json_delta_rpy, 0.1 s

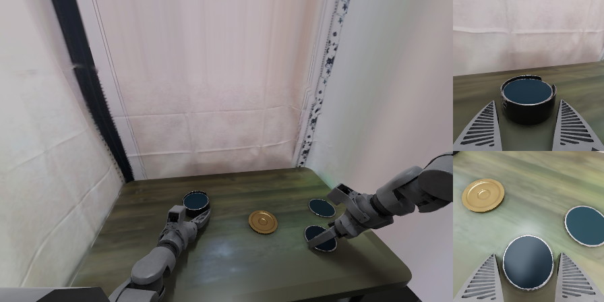R 187 -315 23, 35 24 -91, 57 -82 0, 119. L 305 151 20, 94 -14 -32, -15 -99 1, 119. Base. Camera -240 26 582, 88 -1 -47, -1 -100 0

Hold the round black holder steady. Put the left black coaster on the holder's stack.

{"right": {"position": {"x": -0.6, "y": 0.4, "z": -1.6}}, "left": {"position": {"x": 2.0, "y": -0.4, "z": -0.4}}}
